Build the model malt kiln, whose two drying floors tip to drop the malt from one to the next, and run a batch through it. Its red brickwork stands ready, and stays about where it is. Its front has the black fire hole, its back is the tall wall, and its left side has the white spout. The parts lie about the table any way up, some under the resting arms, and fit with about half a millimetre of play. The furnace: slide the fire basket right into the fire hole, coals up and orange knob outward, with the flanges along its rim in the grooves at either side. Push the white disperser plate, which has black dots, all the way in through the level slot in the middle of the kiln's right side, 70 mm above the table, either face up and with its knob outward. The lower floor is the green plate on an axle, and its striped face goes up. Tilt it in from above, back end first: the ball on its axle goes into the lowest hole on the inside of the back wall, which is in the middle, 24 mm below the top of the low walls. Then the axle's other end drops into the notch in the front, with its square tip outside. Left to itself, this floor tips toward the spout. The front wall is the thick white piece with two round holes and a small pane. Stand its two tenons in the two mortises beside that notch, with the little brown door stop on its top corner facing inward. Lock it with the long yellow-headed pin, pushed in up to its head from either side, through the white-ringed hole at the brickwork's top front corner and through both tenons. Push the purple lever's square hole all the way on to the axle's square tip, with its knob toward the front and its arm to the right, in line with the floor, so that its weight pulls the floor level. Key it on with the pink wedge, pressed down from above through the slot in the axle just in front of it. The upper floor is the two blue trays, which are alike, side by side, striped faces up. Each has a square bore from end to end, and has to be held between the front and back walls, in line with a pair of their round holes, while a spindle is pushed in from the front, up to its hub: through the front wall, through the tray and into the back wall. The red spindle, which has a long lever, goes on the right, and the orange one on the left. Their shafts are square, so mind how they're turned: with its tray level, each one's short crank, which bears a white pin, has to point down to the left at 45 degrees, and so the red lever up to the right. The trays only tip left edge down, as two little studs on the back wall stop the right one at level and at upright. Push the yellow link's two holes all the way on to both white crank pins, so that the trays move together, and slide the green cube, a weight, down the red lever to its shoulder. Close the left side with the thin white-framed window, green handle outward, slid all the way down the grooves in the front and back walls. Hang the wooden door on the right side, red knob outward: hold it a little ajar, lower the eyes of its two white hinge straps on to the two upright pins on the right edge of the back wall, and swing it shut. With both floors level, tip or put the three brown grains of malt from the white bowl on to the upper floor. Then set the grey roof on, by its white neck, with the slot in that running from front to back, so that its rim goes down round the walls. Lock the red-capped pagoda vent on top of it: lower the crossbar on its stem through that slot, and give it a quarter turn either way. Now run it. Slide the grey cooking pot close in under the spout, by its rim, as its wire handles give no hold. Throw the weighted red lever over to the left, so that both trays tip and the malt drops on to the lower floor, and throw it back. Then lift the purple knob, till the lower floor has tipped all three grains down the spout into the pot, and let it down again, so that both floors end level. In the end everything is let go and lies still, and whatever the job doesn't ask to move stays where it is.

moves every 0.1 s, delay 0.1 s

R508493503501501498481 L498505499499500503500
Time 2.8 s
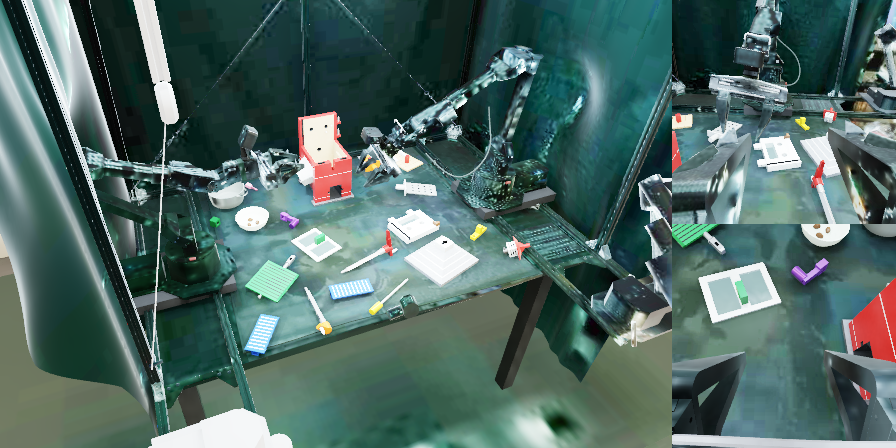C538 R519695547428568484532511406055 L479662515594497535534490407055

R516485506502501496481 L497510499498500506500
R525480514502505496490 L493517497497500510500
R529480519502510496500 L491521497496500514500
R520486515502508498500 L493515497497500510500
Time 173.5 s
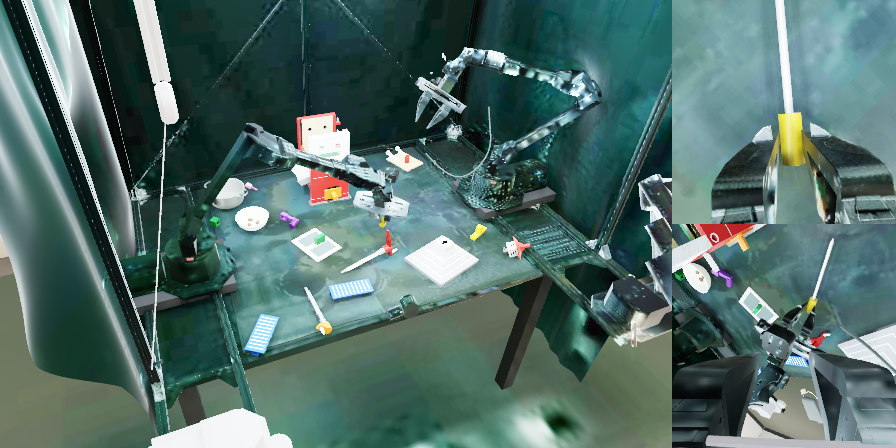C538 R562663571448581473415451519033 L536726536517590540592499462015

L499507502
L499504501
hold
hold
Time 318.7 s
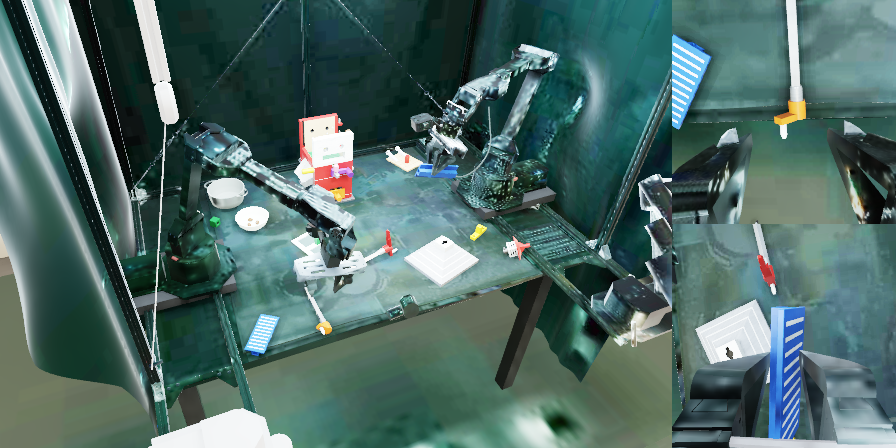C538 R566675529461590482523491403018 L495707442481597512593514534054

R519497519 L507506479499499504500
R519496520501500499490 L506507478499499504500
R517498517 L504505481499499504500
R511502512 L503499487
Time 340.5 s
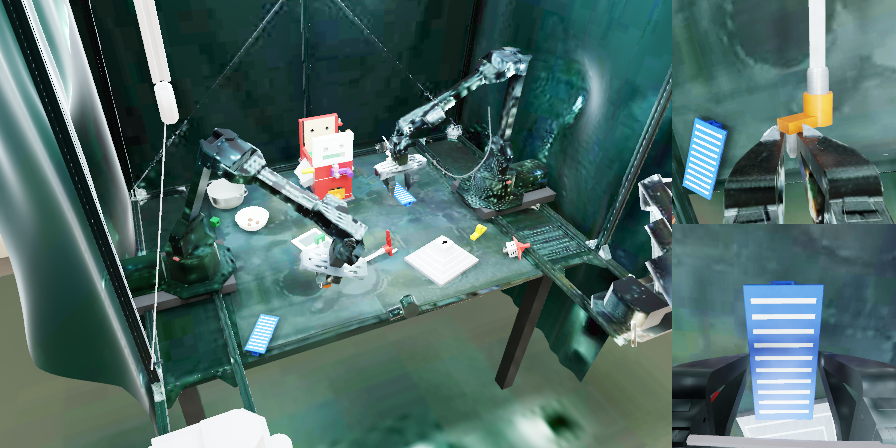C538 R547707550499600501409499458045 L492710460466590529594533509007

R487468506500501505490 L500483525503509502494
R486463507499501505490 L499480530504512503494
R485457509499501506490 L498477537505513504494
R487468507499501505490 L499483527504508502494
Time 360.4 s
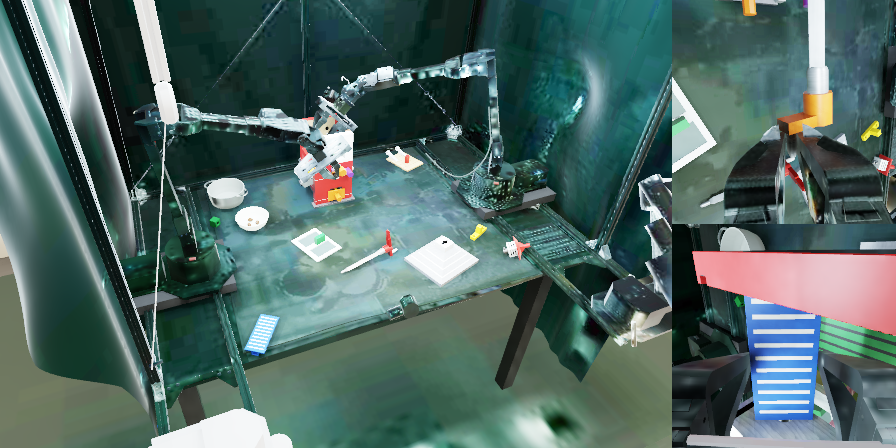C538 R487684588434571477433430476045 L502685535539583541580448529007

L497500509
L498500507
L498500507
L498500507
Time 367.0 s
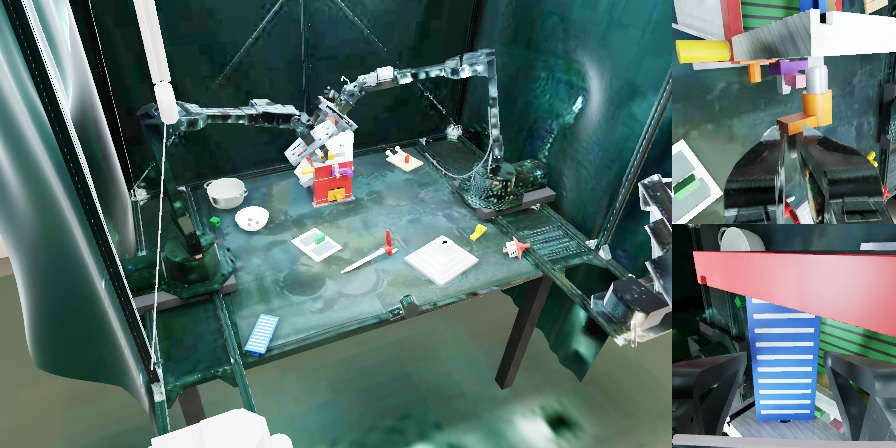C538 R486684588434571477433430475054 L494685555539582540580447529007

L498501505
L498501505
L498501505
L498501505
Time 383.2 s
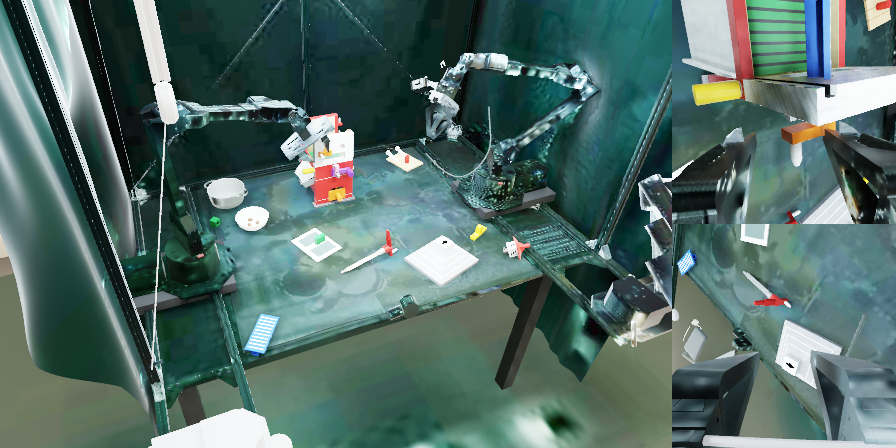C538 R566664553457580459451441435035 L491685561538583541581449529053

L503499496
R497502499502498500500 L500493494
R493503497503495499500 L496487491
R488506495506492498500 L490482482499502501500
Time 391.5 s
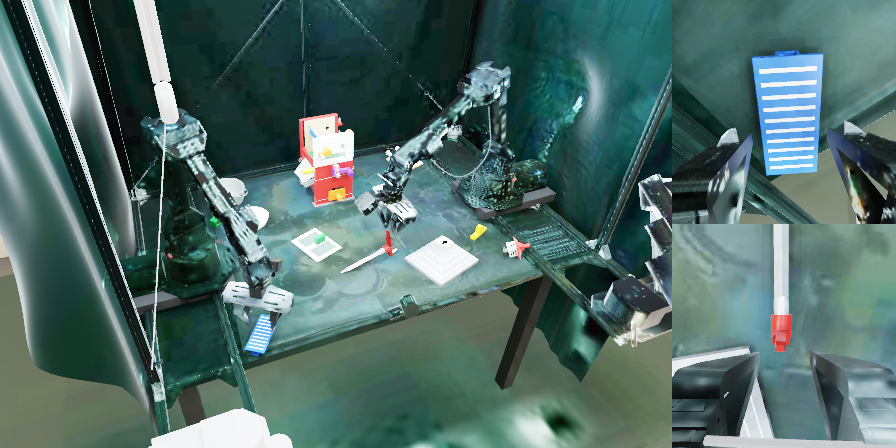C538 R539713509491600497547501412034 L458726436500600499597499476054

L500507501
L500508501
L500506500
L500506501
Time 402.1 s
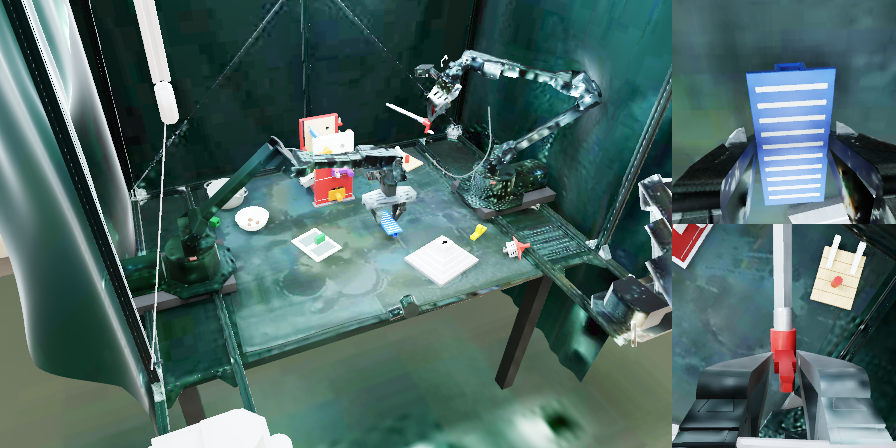C538 R574673599466591523441498419014 L539727533499600498594502535045

R498493510501503502490 L506500503501499497490
R498493509501503502490 L505501501
R498492509501503502490 L505501502
R498492509500503502490 L504502502
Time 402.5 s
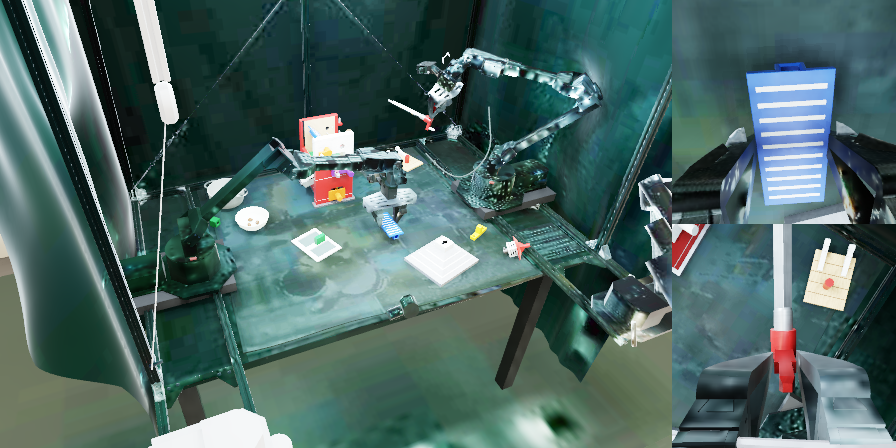C538 R575672602466591525438499421014 L540729534500600499594500535045

R497494508 L503501502
R496495506 L503498501
R495496503 L503496500
R495496503 L503494501
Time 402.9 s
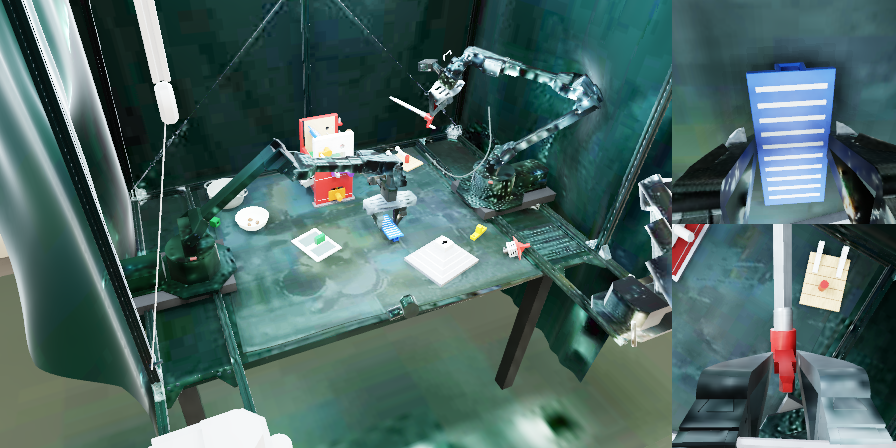C538 R576671603466591525437498422014 L540731534500600499593500536045

R495496503 L503494501
R495496502 L503494501
R496498502 L503495500
R497498502 L502495500
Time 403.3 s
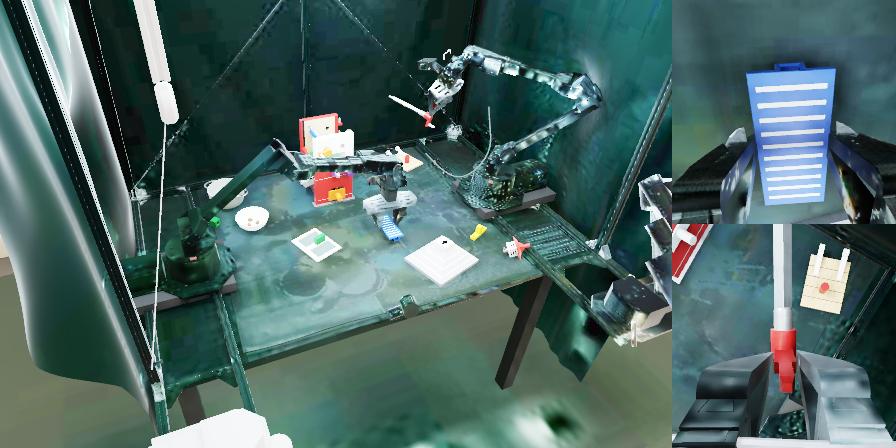C538 R575670603465590525437498422014 L540731534500600499593500536045

R498499501 L502495500
L502494500
L501495500
L501495500
L502498500
L503501499501501499490
L503503499
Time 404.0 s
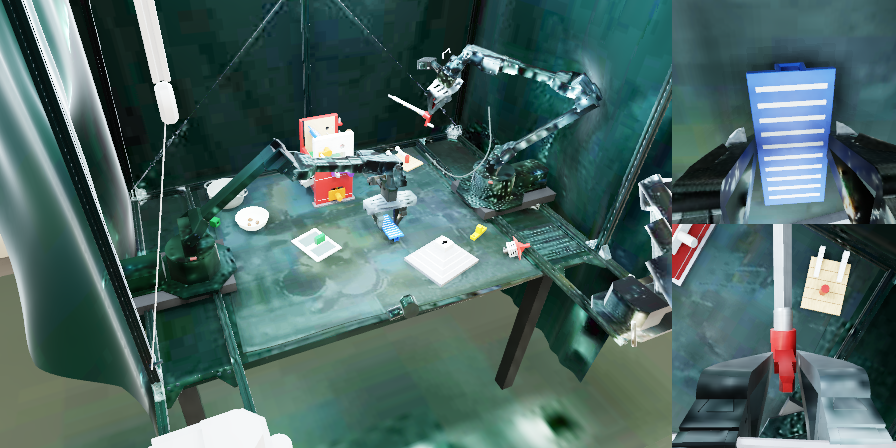C538 R575670603465590525437497422014 L541731534501600499593499536045

L501506500
L500508499
L499511498
L499509498
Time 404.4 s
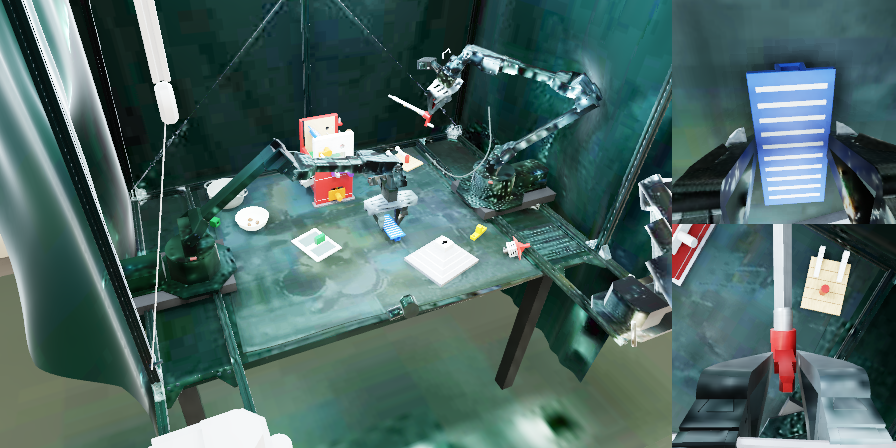C538 R575670603465590525437497422014 L542731535503600500593497536045

L498508499
L498507498
L498507498
L498507498
L498507498
L498507498
L498507498
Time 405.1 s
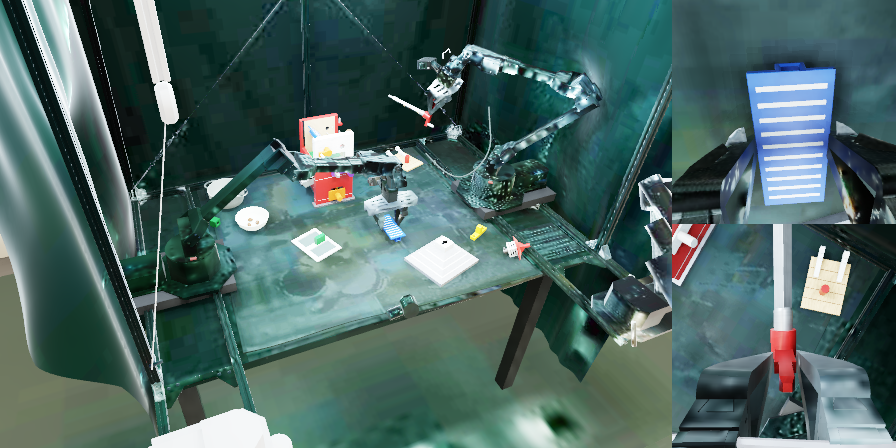C538 R575670603465590525437497422014 L542732535503600500593498536045

L498506499
L499503498
hold
hold
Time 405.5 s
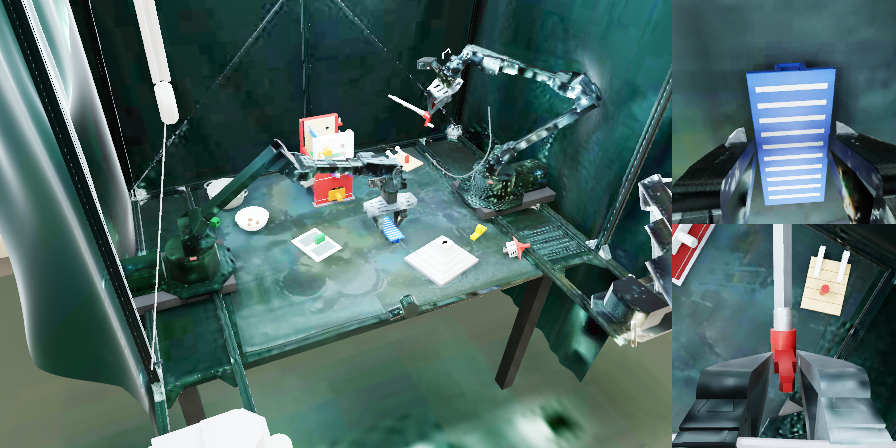C538 R575670603465590525437497422014 L541733535502600500593499536045

hold
hold
L500500499500500500514
L500501499500500500510
L500501499500500500508
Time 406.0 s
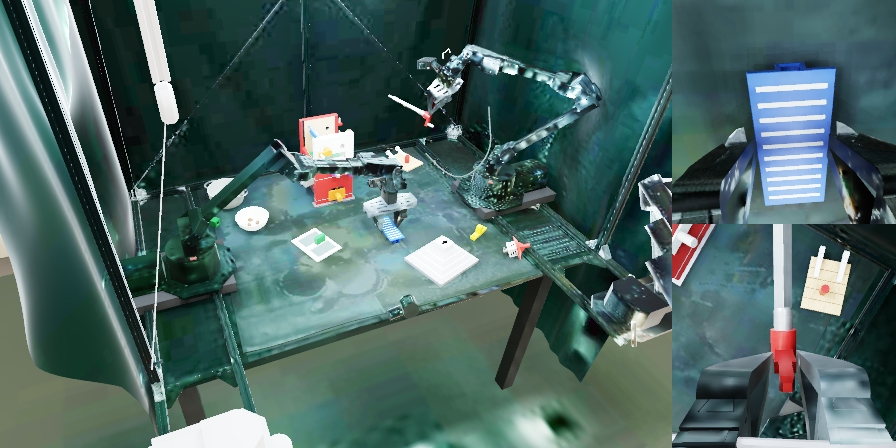C538 R575670603465590525437497422014 L541733534501600500593499536053

hold
R497501495498501500490 L501492499
R494502490497501500490 L500485500
R490503485495501499490 L501472499501502500500
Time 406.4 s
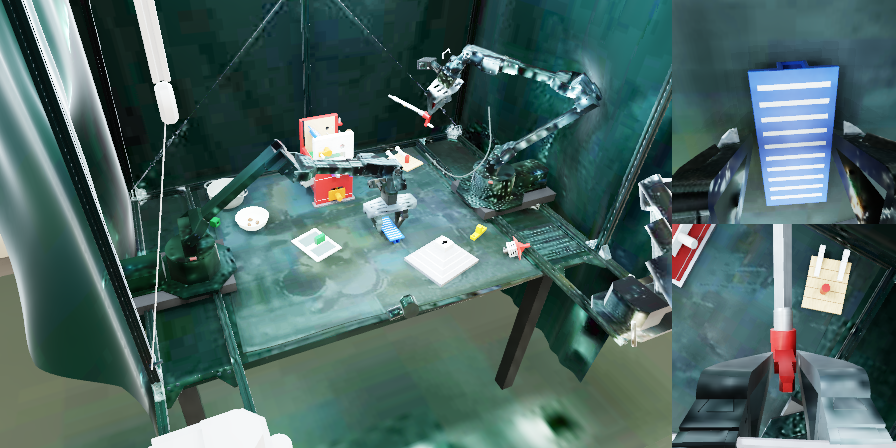C538 R574670602465591524436496424014 L540733534500600499593500536053

R489502482494501499490 L503461498502504499500
R486501478492502499490 L504461495503511499500
R484500474490502499490 L504466491504517500500
R483499471489502499490 L503472488505519501500
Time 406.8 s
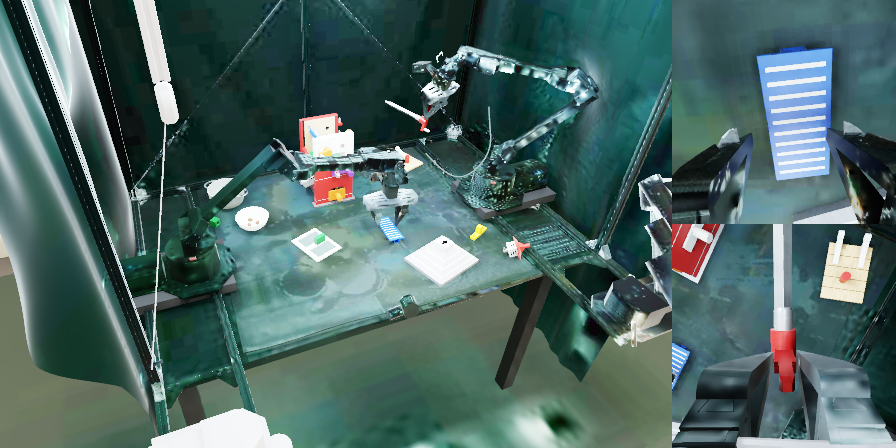C538 R569671595467593516433489427014 L540726532497600501597503524053

R483498470489502499490 L503473487505520501500
R483498469489502499490 L502473488505520502500
R483497468489503499490 L502473490505520502500
R483497468489503499490 L502472490505520502500
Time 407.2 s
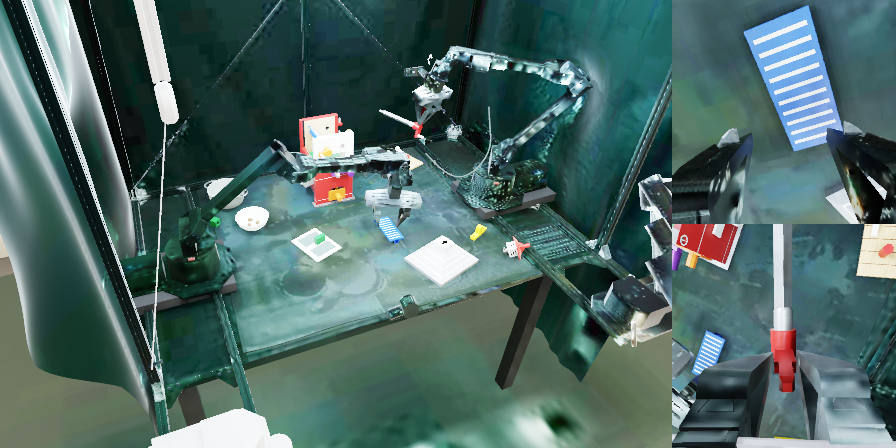C538 R563671585469595505429480433014 L539722527491599506600509498053

R482497468488502499490 L502472489505519502500
R483497468488502499490 L501472489505519502500
R483497467488503499490 L501471489505520502500
R483497467489503499490 L501471489505520502500
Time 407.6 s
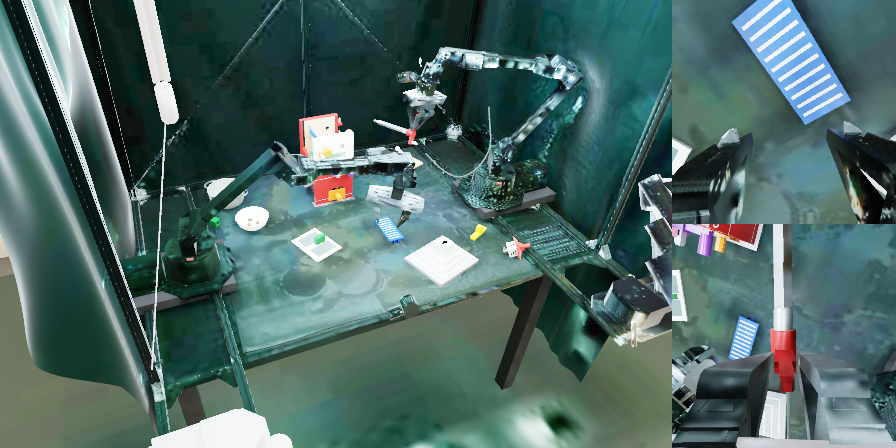C538 R557670574471595493425472440014 L538717523487598513595516473053

R483498467489502500490 L501472489505519503500
R483498468489502500490 L501472489504519503500
R483498467488503500490 L500471489504519503500
R483497467488503500490 L499471489504519504500
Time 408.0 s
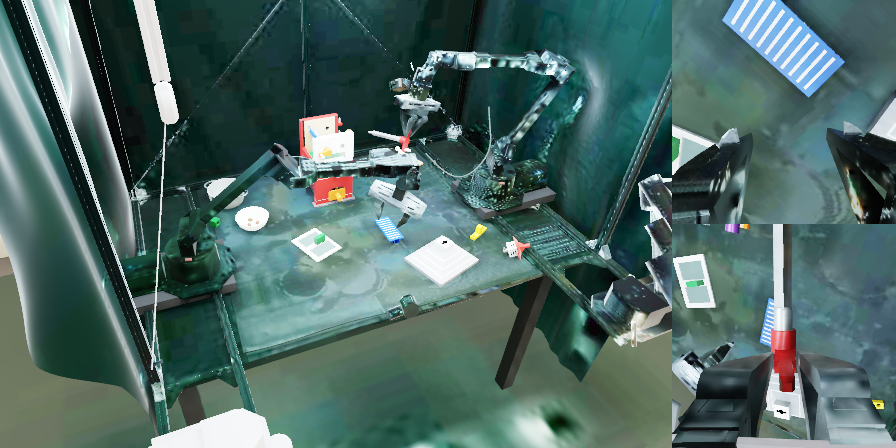C538 R550670564471594481422466448014 L537712518483597520583525451053

R483497467488503500490 L499470489504518504500
R483497467488502500490 L499470489504518504500
R482497467488502500490 L498470489504519504500
R483497467488503500490 L498469488504519504500
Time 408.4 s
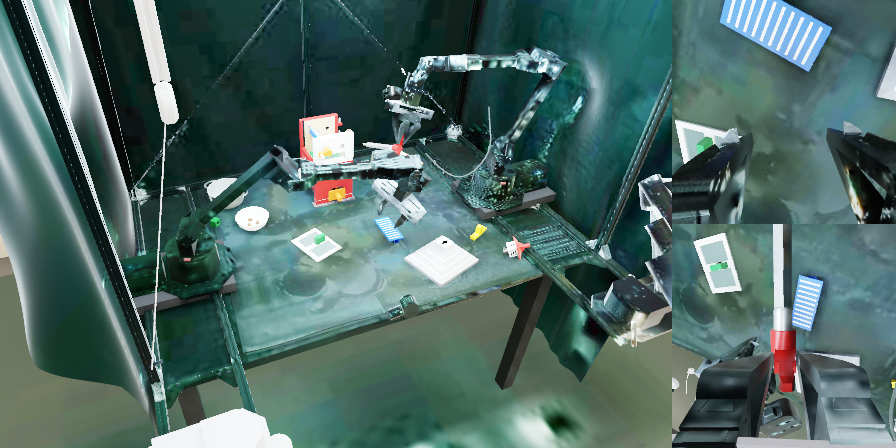C538 R544670553472591469419460458014 L535706514480594527566534433053

R484498467488503500490 L498469488504518504500
R484501467488503500490 L497470488504518505500
R483503467488502500490 L497469488504518505500
R484506468488502500490 L497468488504518505500
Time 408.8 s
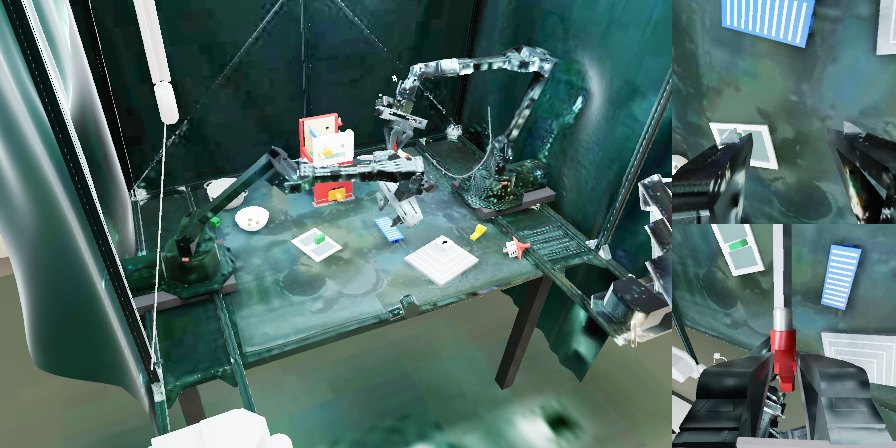C538 R538672542471586458416456468014 L533700509478591535543542420053

R484507468488503500490 L496468488504517505500
R486511469489503500490 L495468488503517506500
R488516471489502500490 L495468487503517506500
R490519473490502499490 L495468487503517506500
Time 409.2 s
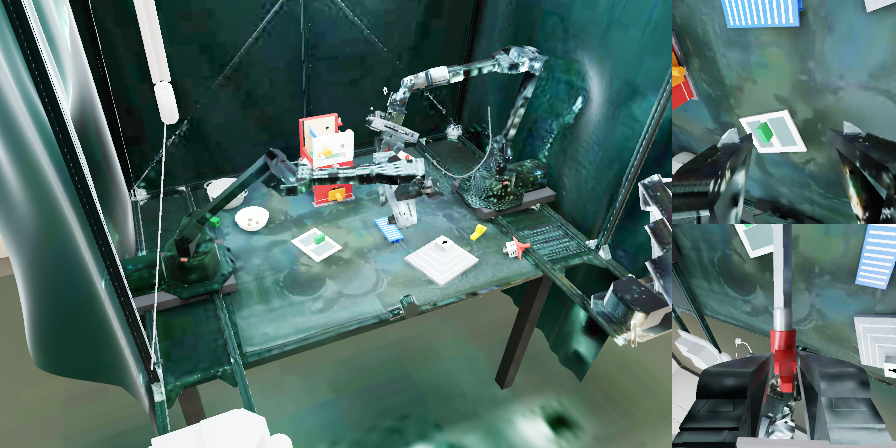C538 R531676532469580448415453478014 L531693505476587543518548414053

R491522474490502499490 L494468487504517506500
R492524475491502499490 L493467486503517507500
R494524477492502499490 L492469487503516507500
R498516485495501499490 L495476492502510503500
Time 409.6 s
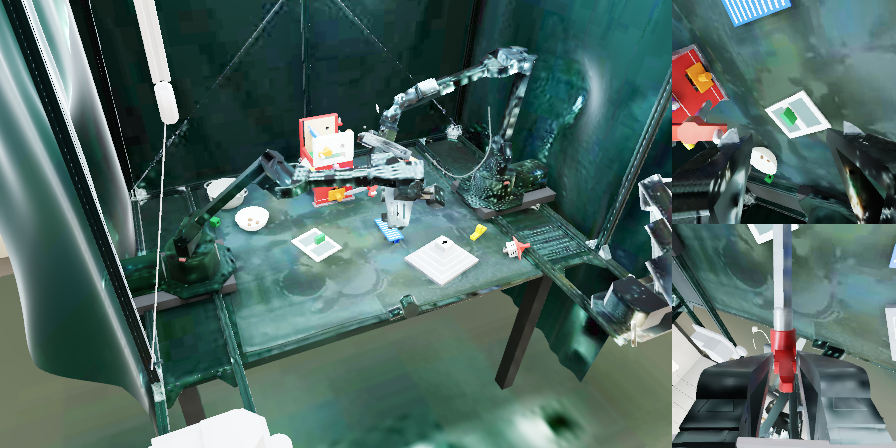C538 R526684524468574442413452487014 L529686499475582551491551414053

R500513487495501500490 L494479494502510503500
R500513488495501500490 L492482497502511505500
R501511489496500500490 L493484498502509504500
R503508491 L494492501501504501500
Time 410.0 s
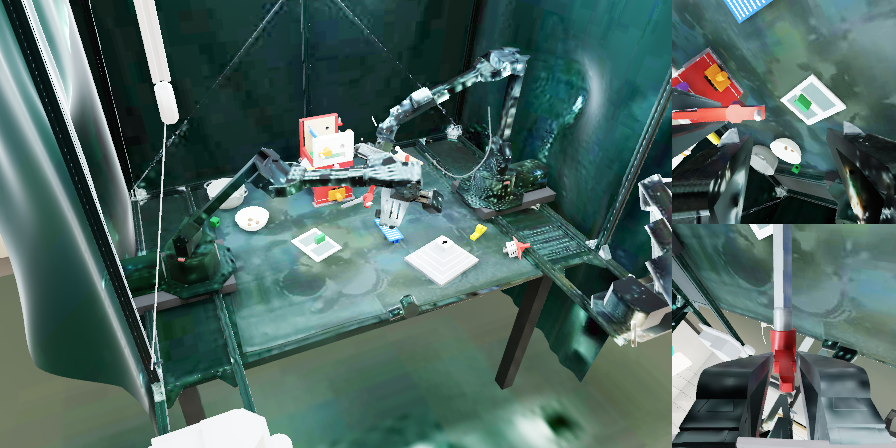C538 R524689521466571439413452492014 L527682497477580556476551417053

R504506493498499499490 L496498506
R504505494 L497500508
R505504495498499500490 L497499509
R505503495 L497499509
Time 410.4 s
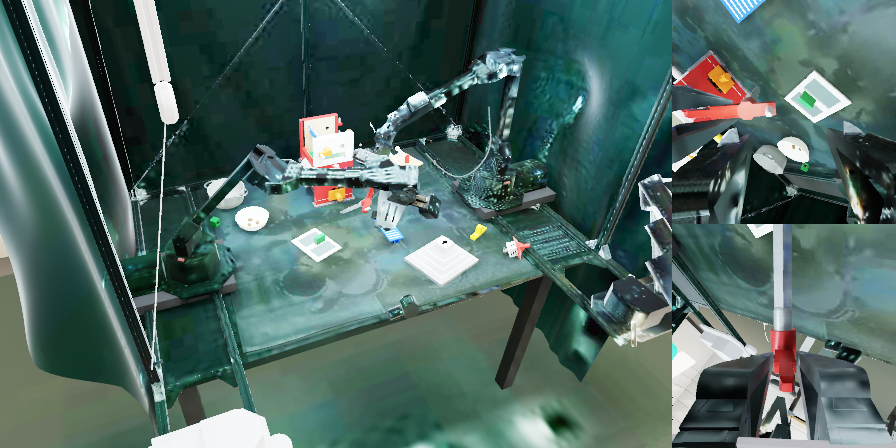C538 R523691519467571438412452493014 L526684498477579557473551418053

R505503495 L497499511501498497500
R505503495 L498499511500498498500
R505502495499499500490 L498497510500498498500
R506501496 L498495509500498497500
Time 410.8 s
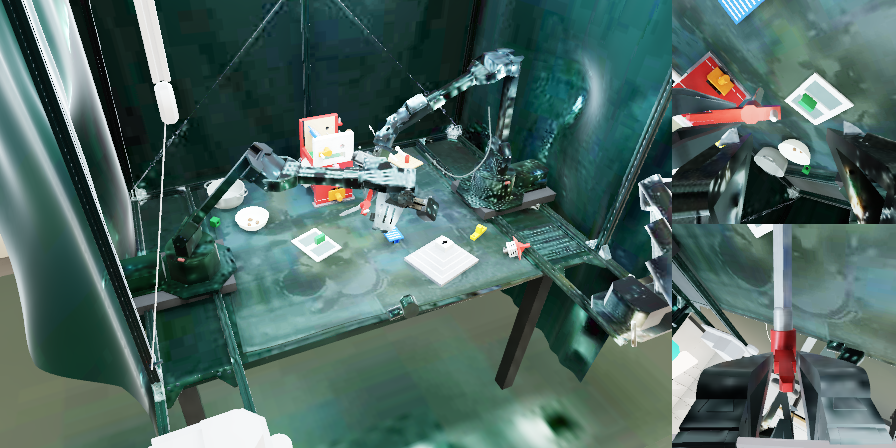C538 R522692518466570437412453494014 L526686499477579557472551418053

R506500497 L499494507500498497500
R506499498 L499493506500498497500
R507499498 L499493506500497497500
R505498498 L500493506500497497500
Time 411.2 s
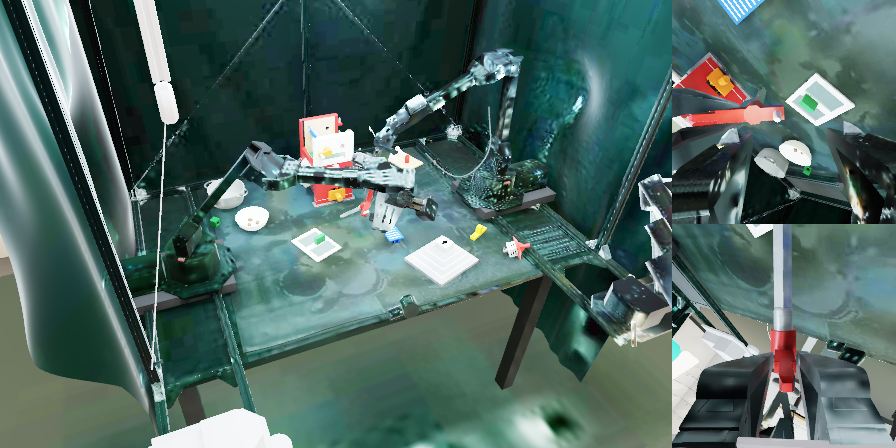C538 R523693518467570437412453494014 L525686499477579557472551418053

R504497499 L500492506500497497500
R502496499 L500494505
R501496500 L500495502
R500498500 L501496500
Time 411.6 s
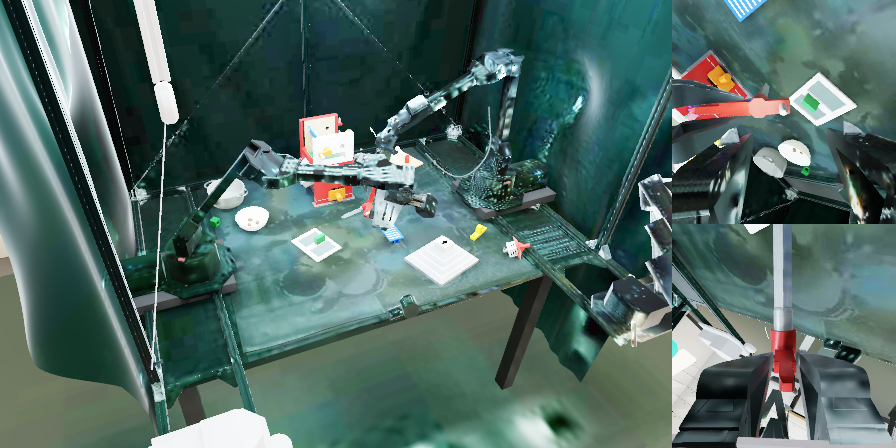C538 R524693518467570436412453494014 L525685501477579556475551418053

L501498500
hold
hold
hold
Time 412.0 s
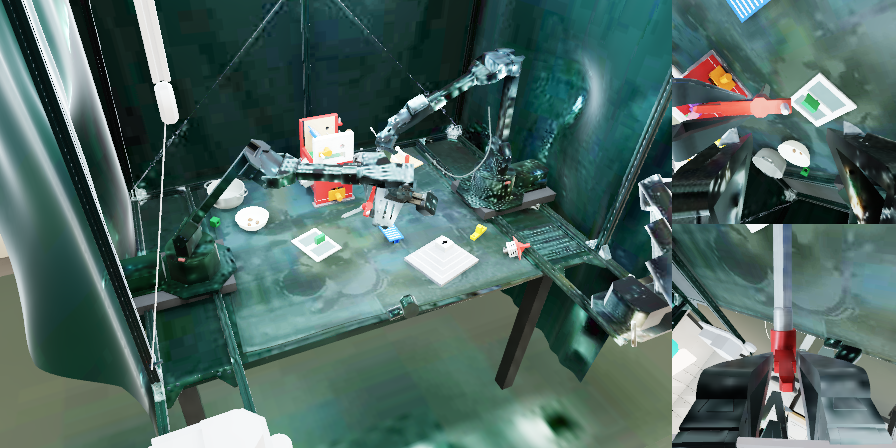C538 R524693518467570436412453494014 L525684501478580556475551418053

L499502502500500500471
L499505503500501500471
L498505503500501501482
L498508504
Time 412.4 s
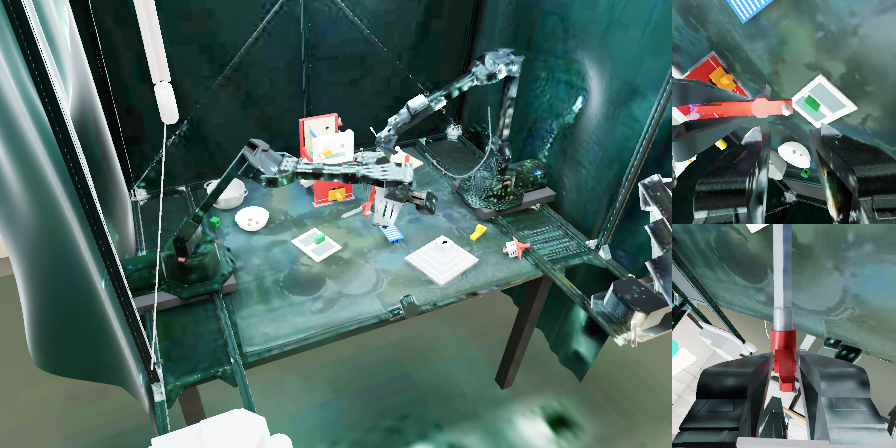C538 R524693518467570436412453494014 L525685502479580556475552418025

L497509505
L497509505
L497509505
L497509505
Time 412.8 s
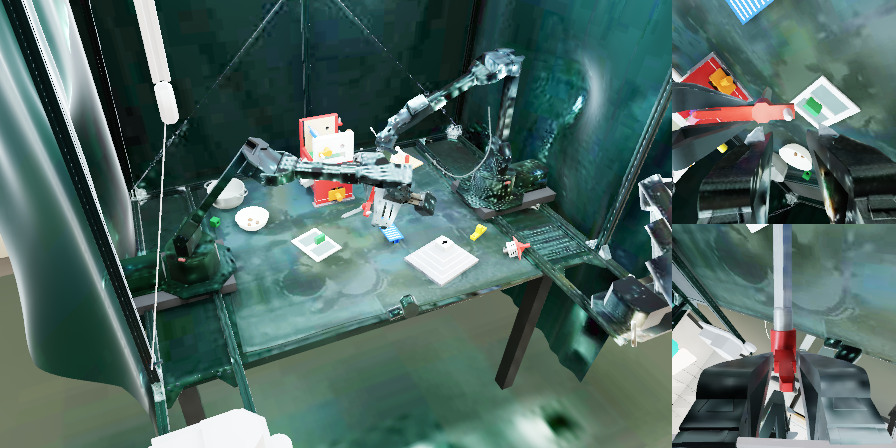C538 R524693518467570436412453494014 L525686503479580556475551418024

L497508504
L497508504
L496509505
L496508504
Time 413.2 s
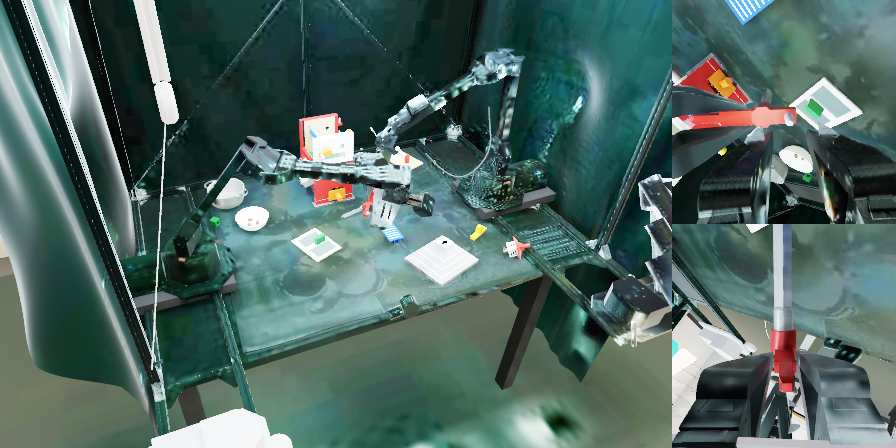C538 R524693518467570436412453494014 L525688504479580556475551418024

L496509505
L496509505500501502500
L496508504
L497509505
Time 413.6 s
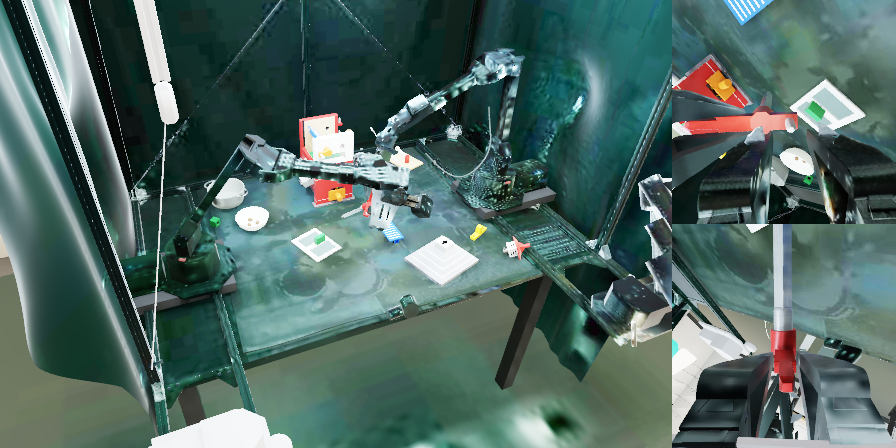C538 R524693518467570436412453494014 L524690506479580556475551418024

L497509505
L497508503
L497508504
L496509504
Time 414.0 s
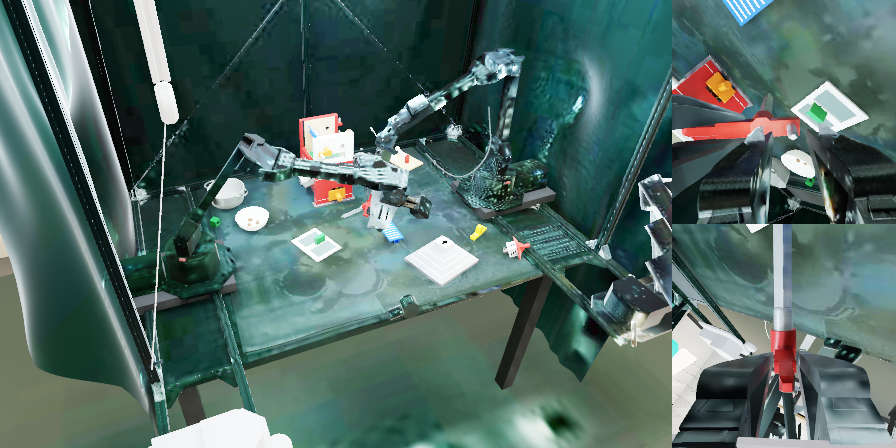C538 R524693518467570436412453494014 L524692507479580557474551418024

L497508503
L496508504
L496509504
L497508503
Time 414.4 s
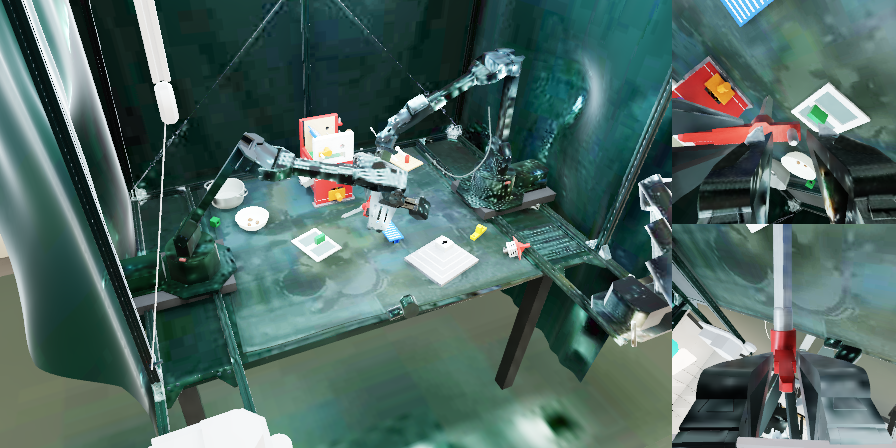C538 R524693518467570436412453494014 L523693508479580557474551418024

L497506502
L497505500
L497505500
L498504500
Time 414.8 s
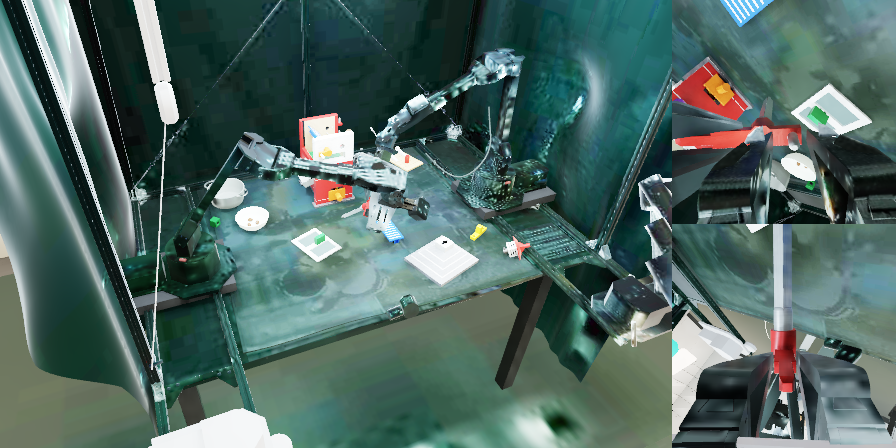C538 R524693518467570436412453494014 L523694509479580557474551418024

L498503500
L498503500
L499503500
hold
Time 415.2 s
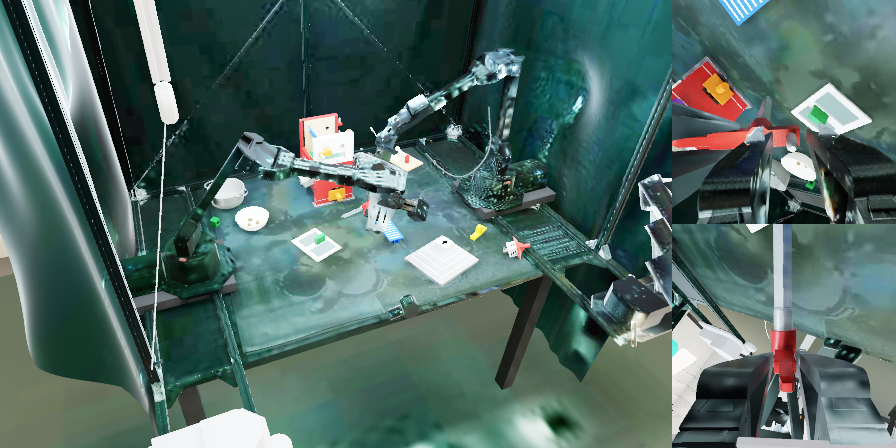C538 R524693518467570436412453494014 L522694509478579557474551418024

hold
hold
L499501500500500500476
L500501500500500500476
L500500500499500500489
